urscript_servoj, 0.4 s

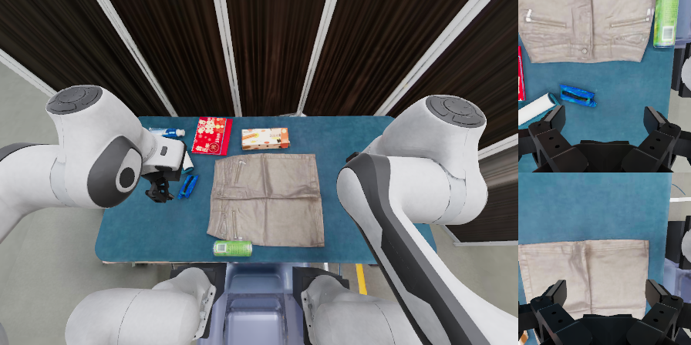R joints 1 -41 0 -154 1 112 45, 322 -245 304, -3 1 -100, -100 0 3, 85. L joints 1 -40 1 -154 1 112 46, 321 260 303, -4 0 -100, -100 0 4, 85. Camera 151 -4 837, 37 3 -93, 5 -100 -1
servoj([0.0138, -0.7097, -0.0039, -2.6954, 0.0143, 1.9557, 0.7818]) # right
rq_move(0) # right
servoj([0.0122, -0.7004, 0.0188, -2.6963, 0.0124, 1.9590, 0.8036]) # left
rq_move(0) # left

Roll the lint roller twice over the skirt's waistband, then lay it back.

servoj([0.0475, -0.5306, 0.1683, -2.7023, -0.0142, 2.1625, 0.8683]) # left
rq_move(18) # left
